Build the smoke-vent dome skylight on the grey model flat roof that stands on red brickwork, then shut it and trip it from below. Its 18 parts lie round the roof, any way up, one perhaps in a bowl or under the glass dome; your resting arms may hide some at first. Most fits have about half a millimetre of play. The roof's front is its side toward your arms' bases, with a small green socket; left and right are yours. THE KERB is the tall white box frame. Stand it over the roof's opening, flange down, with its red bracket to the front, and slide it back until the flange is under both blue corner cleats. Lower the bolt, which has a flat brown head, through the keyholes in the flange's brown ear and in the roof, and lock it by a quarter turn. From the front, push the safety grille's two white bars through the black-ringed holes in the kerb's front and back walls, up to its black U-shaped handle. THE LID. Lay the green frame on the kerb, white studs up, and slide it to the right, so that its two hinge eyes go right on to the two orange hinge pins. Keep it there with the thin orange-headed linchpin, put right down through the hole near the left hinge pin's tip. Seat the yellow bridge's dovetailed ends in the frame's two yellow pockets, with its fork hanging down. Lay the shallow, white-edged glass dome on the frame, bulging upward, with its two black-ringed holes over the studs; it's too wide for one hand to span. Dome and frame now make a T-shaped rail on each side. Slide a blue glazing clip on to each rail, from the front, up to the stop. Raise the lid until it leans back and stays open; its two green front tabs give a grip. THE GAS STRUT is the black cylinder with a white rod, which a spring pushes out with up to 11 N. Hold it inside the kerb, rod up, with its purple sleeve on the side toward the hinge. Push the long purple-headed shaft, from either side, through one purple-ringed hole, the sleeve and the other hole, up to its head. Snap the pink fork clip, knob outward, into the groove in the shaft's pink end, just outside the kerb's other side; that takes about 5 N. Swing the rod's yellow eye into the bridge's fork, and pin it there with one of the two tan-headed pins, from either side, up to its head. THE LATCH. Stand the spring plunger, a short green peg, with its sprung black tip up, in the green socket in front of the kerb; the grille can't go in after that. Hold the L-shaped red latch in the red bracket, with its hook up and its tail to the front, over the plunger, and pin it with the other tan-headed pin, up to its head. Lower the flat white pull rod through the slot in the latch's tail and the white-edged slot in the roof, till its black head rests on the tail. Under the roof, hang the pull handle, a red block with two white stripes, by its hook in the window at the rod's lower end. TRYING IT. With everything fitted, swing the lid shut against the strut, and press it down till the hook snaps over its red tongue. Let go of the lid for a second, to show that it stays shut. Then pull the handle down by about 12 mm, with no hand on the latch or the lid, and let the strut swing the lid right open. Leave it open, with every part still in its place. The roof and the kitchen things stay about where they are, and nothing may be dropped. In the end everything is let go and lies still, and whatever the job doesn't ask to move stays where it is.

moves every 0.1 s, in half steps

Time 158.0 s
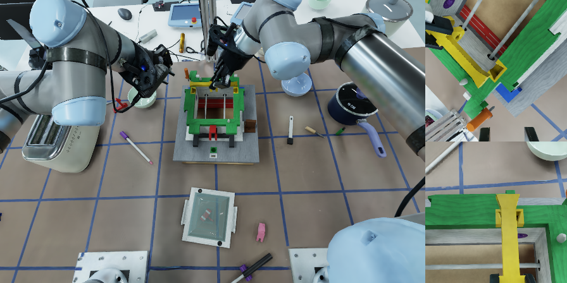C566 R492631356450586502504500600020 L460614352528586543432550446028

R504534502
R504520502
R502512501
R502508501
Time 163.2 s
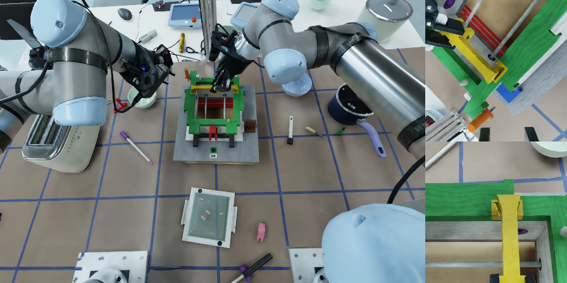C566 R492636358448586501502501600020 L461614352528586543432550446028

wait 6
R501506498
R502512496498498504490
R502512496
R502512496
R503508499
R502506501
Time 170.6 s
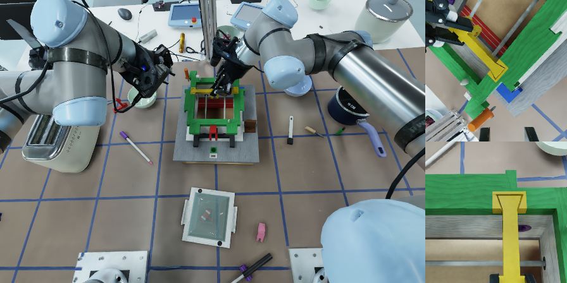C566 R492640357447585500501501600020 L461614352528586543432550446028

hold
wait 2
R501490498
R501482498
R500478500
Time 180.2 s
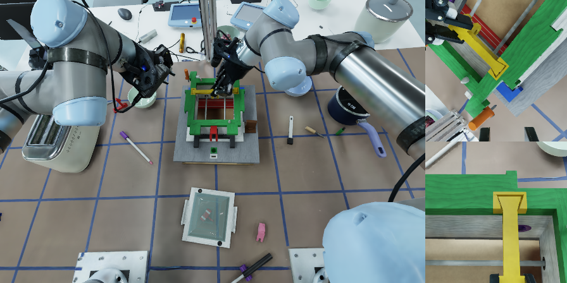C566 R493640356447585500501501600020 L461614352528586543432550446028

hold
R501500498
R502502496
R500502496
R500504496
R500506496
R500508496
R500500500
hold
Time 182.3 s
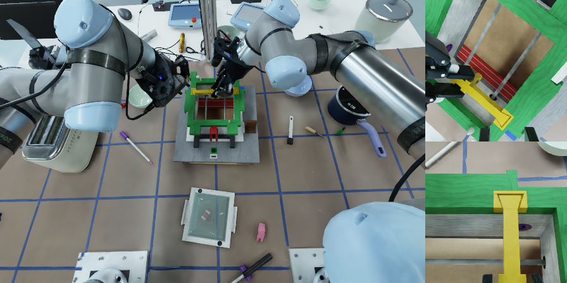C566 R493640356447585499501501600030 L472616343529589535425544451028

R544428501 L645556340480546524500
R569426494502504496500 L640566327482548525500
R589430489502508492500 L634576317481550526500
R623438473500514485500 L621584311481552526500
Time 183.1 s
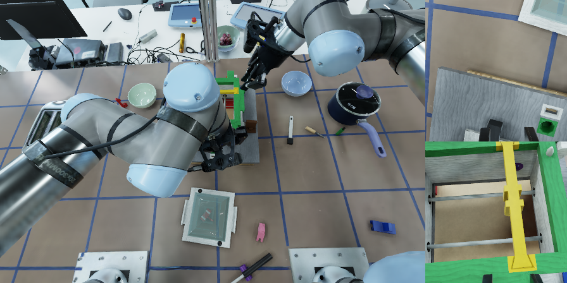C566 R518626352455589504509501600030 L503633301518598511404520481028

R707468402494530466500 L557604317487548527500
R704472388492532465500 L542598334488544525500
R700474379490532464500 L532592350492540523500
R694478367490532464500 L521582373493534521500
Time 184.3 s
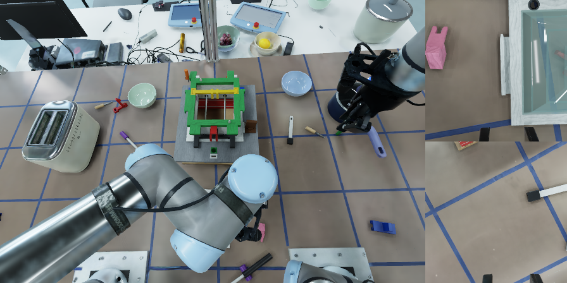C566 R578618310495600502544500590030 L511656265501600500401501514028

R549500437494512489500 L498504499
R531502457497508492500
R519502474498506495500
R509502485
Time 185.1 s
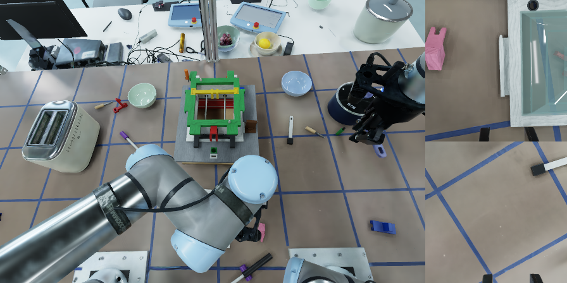C566 R584618302500600500548500588030 L511657264500600500401500514028

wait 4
L500514496
L500528491
L500558485
L499584478
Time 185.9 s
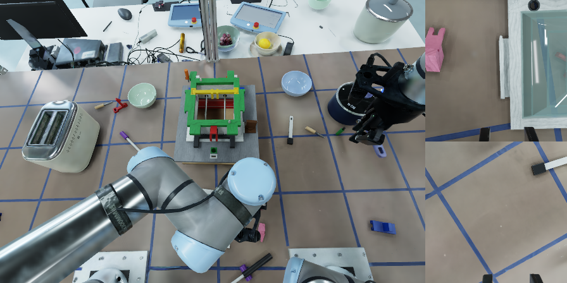C566 R584618302500600500549500587030 L511660264500600500401500514028

L499610469
L497630463
L496636461
L494634460
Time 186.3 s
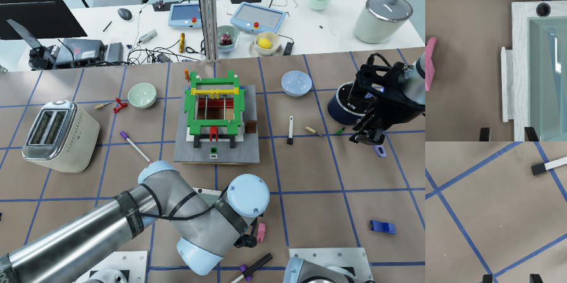C566 R584618302500600500549500587030 L511674260500600500401500514028

L493622464
L493610468
L496598476
L497588483
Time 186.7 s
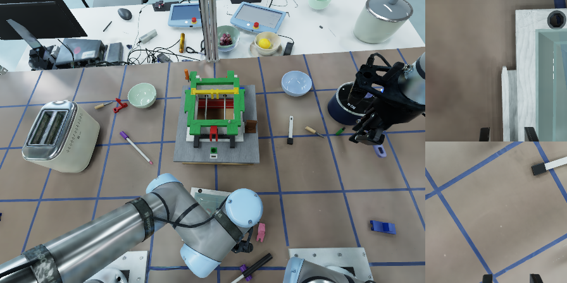C566 R584618302500600500549500587030 L510687257500600500401500514028

L499574488
L499562493
L500542496
L500526496
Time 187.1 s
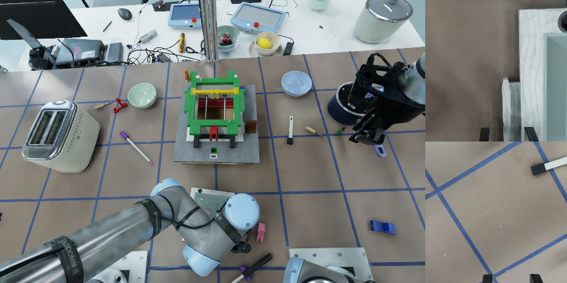C566 R584618302500600500549500587030 L510695256500600500401500514028

L501514498
L501508498
L501504498
L501504498
L501504498
L501502498
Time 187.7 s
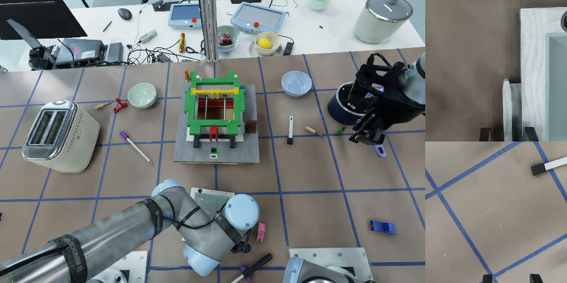C566 R584618302500600500549500587030 L510696256500600500401500514028

L501502498500500500472
L499502497500500500472
L499502497500500500472
L500500500
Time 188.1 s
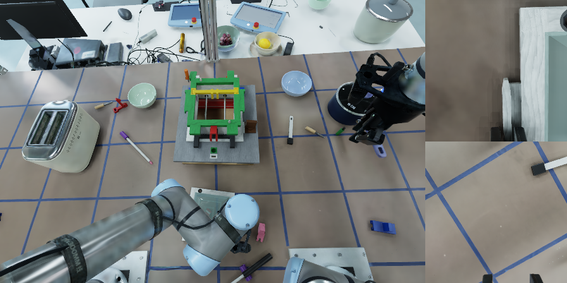C566 R584618302500600500549500587030 L510696256500600500401500514009

L500500500
L500490500500500500507
L500490500500500500507
L500478500500500500494
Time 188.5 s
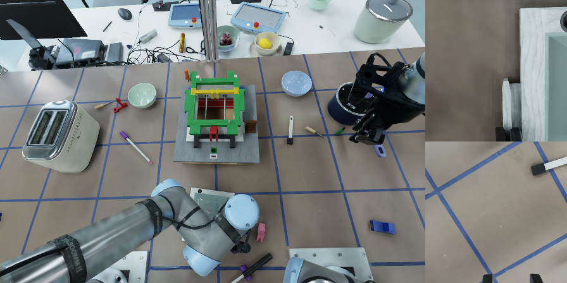C566 R584618302500600500549500587030 L510696256500600500401500514009

L501466503500500500494
L501454503500500500488
L501444503500500500488
L501446503
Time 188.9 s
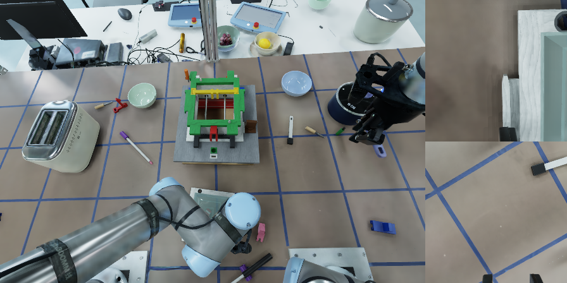C566 R584618302500600500549500587030 L510691256500600500401500514000

L500500500
L500500500
L500508500
L498506499
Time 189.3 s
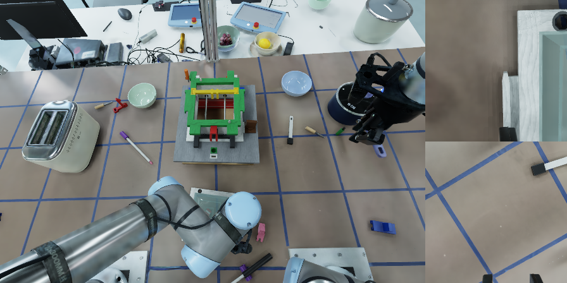C566 R584618302500600500549500587030 L510690256500600500401500514000

hold
hold
hold
L500500500500500500521
L500500500500500500521
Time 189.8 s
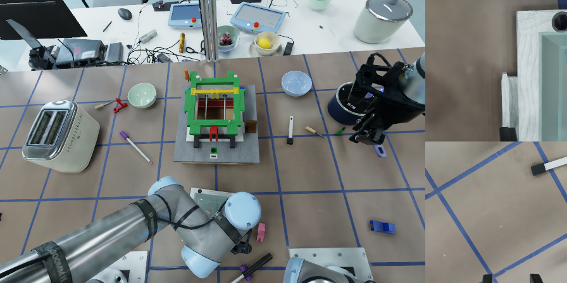C566 R584618302500600500549500587030 L510690256500600500401500514001

L501510498500500500521
L501520498499500502520
L501528498499500502506
L502530496
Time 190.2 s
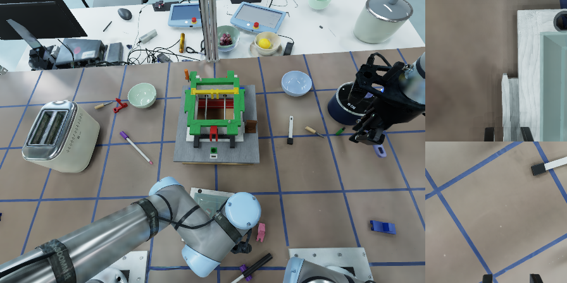C566 R584618302500600500549500587030 L510692256500600500401500514021

L502524496
L501516498
L501510498
L501504498
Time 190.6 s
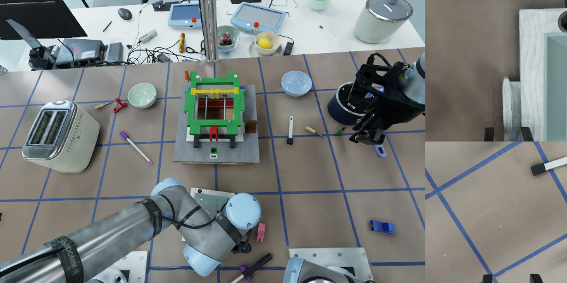C566 R584618302500600500549500587030 L510694256499600499401500514021

L501502498
hold
L500502500
L500504500
L500506500
L500506500
L500508500
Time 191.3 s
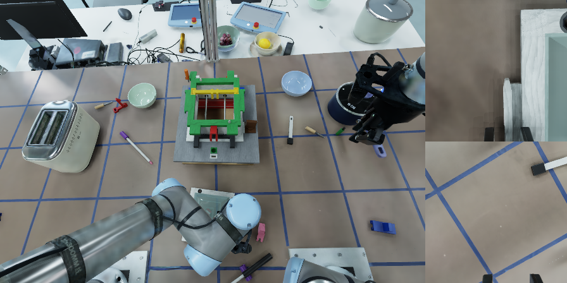C566 R584618302500600500549500587030 L510695256499600500401499514021

L500508500
L500508500
L500508500
L500506500
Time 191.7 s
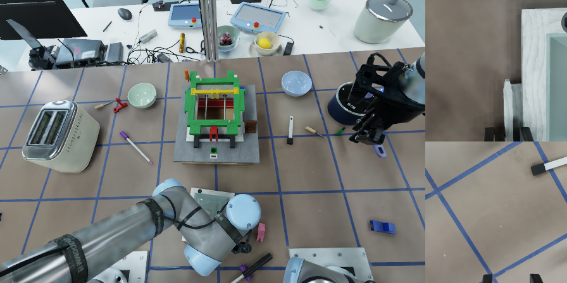C566 R584618302500600500549500587030 L510696256499600500401499514022

L500500500
hold
L498498499
L498496499
L498494499
L498492499
L498492499
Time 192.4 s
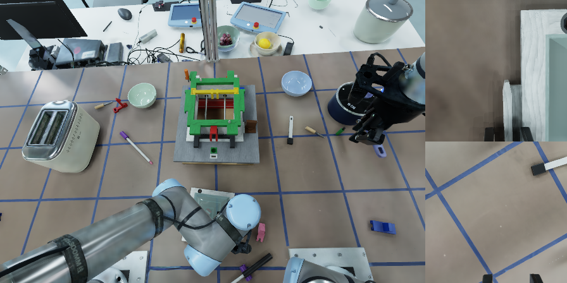C566 R584618302500600500549500587030 L510696255499600499401499514021

L500492500
L500492500
L502494501
L501494503
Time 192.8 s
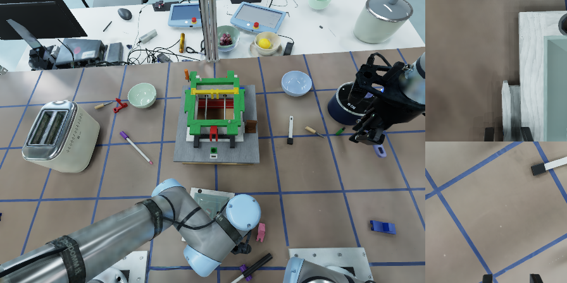C566 R584618302500600500549500587030 L510695255499600499401499514021

L501496503
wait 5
L501504498
L501508498501500498500
L501508498
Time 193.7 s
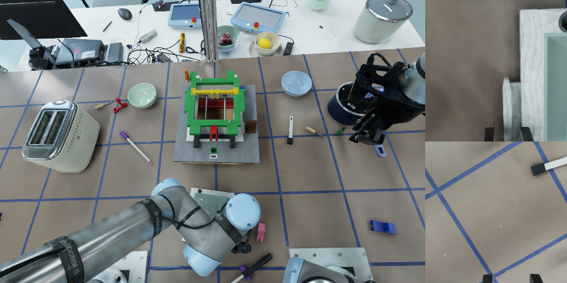C566 R584618302500600500549500587030 L510695256500600500401500514021

L501510498
L499510497
L499508497
L498506499
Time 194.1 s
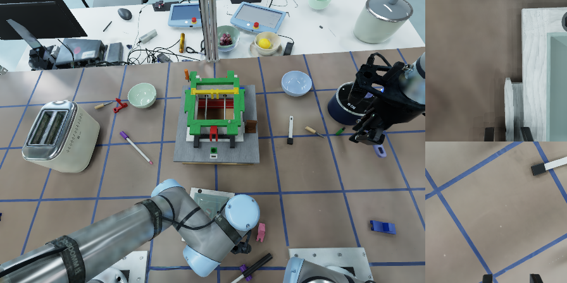C566 R584618302500600500549500587030 L510695256500600500401500514021

L498506499
L498504499
hold
hold
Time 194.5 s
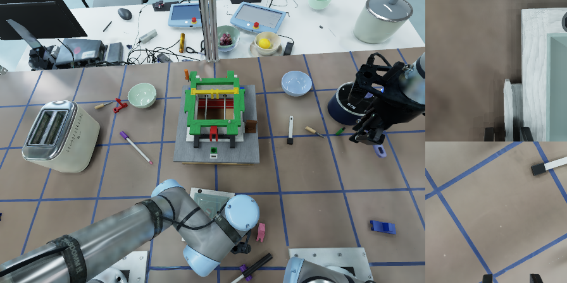C566 R584618302500600500549500587030 L510696256500600500401500514021

hold
L500500500500500500479
L500500500500500500479
L500500500500500500479
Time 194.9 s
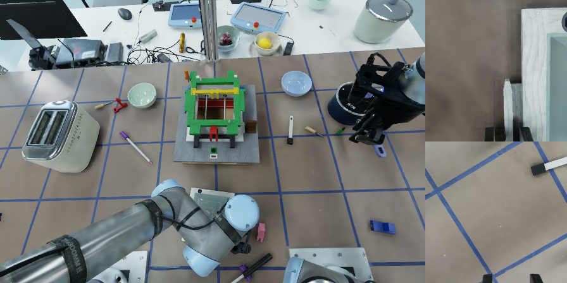C566 R584618302500600500549500587030 L510696256500600500401500514021

hold
hold
hold
hold
L500498500500500500514
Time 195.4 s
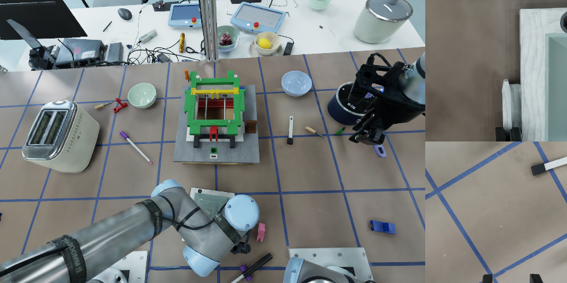C566 R584618302500600500549500587030 L510696256500600500401500514006

L498496499
L498494499
L498492499
L496494498500500500489
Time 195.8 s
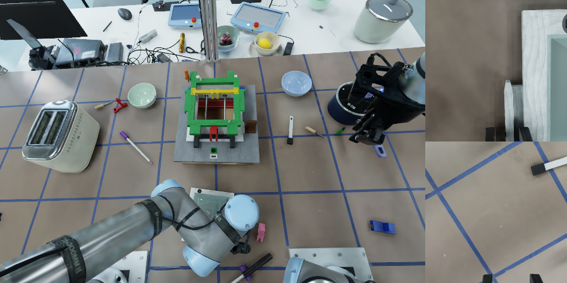C566 R584618302500600500549500587030 L510696255500600500401500514020

L498494499500500500486
L499494502500500500486
L499494502500500500486
L499496502
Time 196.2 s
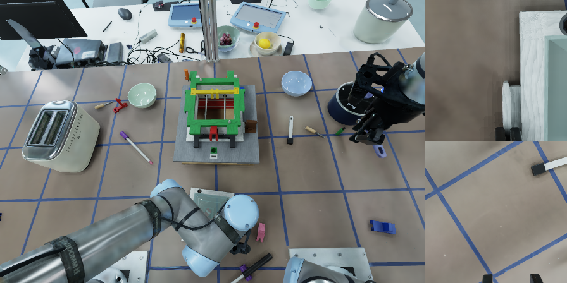C566 R584618302500600500549500587030 L509696255500600499401500514006

L502496501
hold
hold
hold
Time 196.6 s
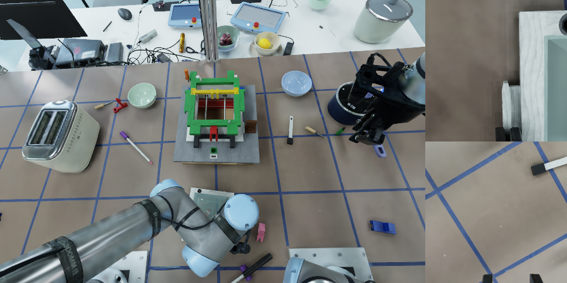C566 R584618302500600500549500587030 L509695255500600500401500514006

hold
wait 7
R500498500500500500491 L498500499500500500514
R500498500500500500490 L498500499500500500514
R500498500500500500491 L498500499500500500514
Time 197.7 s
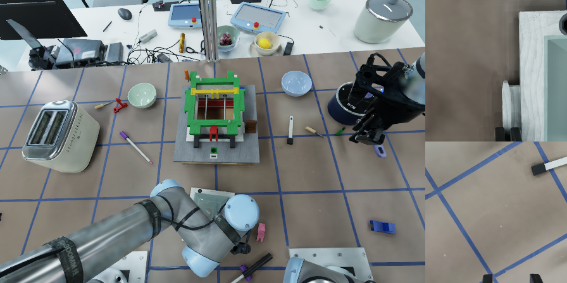C566 R584618302500600500549500587026 L510695255500600500401500514013

R500500500 L498502499500500500514
L497486501
L499470502
L499442502
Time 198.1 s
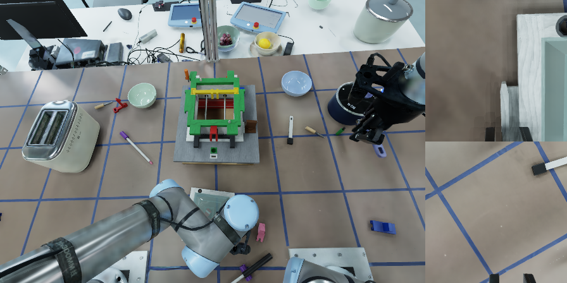C566 R584618302500600500549500587021 L509695255500600500401500514020

L501420503
L493414506500486500500
L485416508500472500500
L469432514500444500500
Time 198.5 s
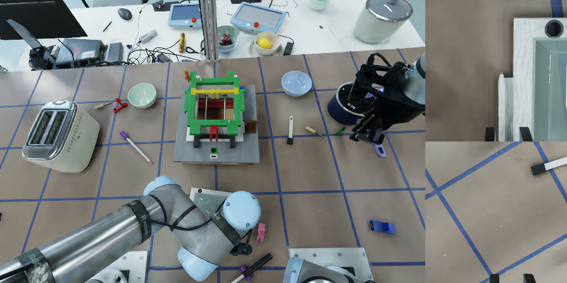C566 R584618302500600500549500587021 L508685256500600500400500509020

L458446520500424500500
R486510502500490500500 L445460523500400500500
R472520503500482500500 L434472524500382500500
R446542503500464500500 L427480524500370500500
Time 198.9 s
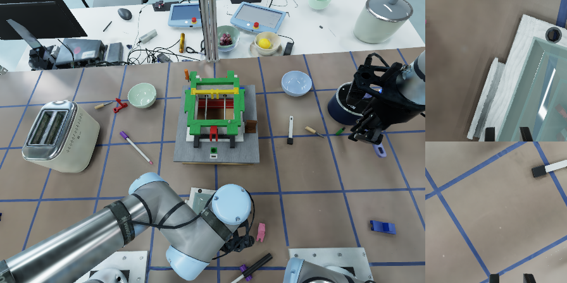C566 R583619302500600501546499589021 L502680258500600500404500472020

R421560503497450501500 L423486524500364500500
R391584498497432501500 L422488521500362500500
R366600493497416501500 L422490521500360500500
R346614481498404499500 L422492517500360500500
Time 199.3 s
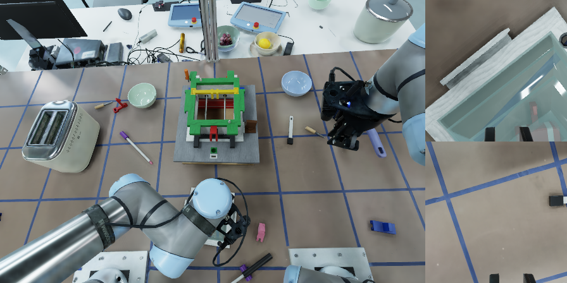C566 R571628302500600500521500598021 L493678261500600500435500424020

R332624468500396500500 L423494515500358500500
R327628450500392500500 L423494513500358500500
R325630436500390500500 L424496511500358500500
R328630420498390499500 L425496509500358500500
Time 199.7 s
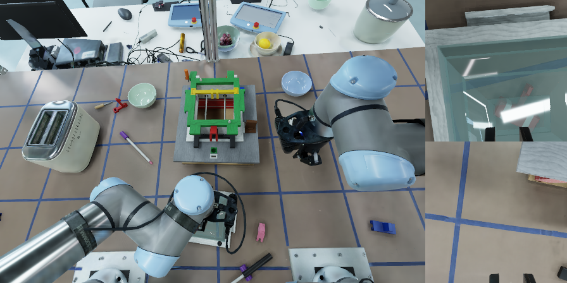C566 R551642298500600500478500597021 L484678263500600500489500401020

R332628406498388499500 L424498507500358500500
R339626390498388499500 L425498505500358500500
R347624378498388499500 L426500503500358500500
R362620365500390500500 L429500500500360500500
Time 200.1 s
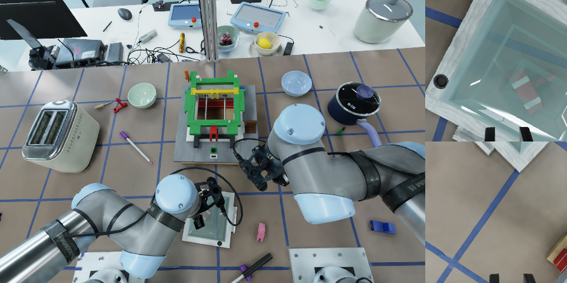C566 R531657286500600500436500577021 L475677264500600500546500411020

R372616357500392500500 L430502498500362500500
R390608356500400500500 L435502496500372500500
R405600359500406500500 L440504496500380500500
R426586371498418499500 L449504496500394500500
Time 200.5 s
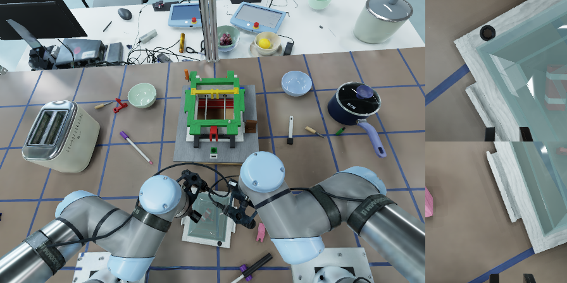C566 R517670270500600500410500543021 L467678263500600500586500448020

R440576382498426499500 L455506497500406500500
R459572408498444499500 L464518497500428500500
R471570429500458500500 L473530496500444500500
R484564455500474500500 L483538499500464500500
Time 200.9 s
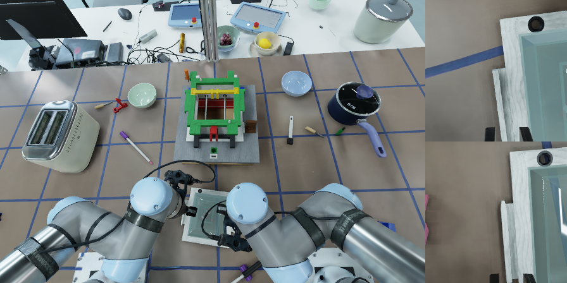C566 R511679258500600500402500519021 L462680263500600500598500479020

R491558472500484500500 L489542499500478500500
R496542485500492500500 L494532499500488500500
R500528491 L497522501
R500516496 L498512499
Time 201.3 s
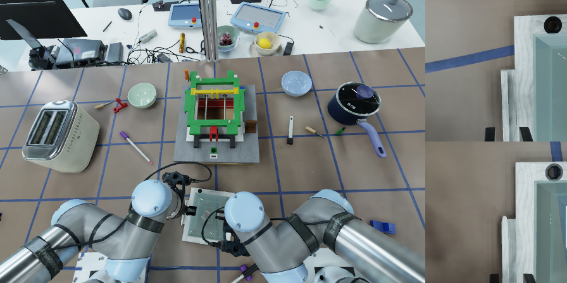C566 R510684256500600500401499514021 L461684263500600500599500486020

R502510496 L500506500
R502506496
R502504496
R501502498
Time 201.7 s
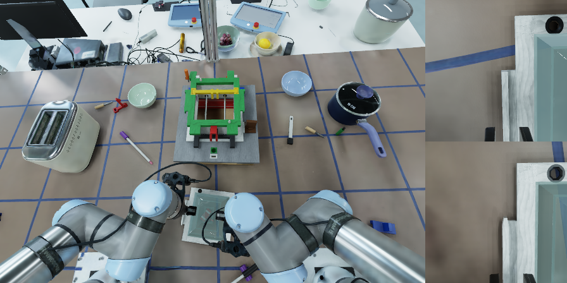C566 R510685255500600500401500514021 L461684263500600500599500486020

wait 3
R501506503 L499508502
R500512504 L499516502
R500524504 L499528502
R500534504 L500536500
